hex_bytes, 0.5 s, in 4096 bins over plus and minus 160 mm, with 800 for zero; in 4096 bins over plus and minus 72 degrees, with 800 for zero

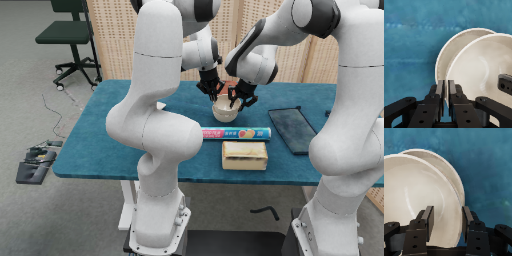R 192 732 1078, -25 96 14, 92 28 -26, 30. L 93 708 1110, 22 98 0, 93 -21 -30, 5. Camera 821, 0 62 78, 100 0 0

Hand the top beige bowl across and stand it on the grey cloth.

8058007AD7FA7FA803A547FA8097DF8047F97FFFFF
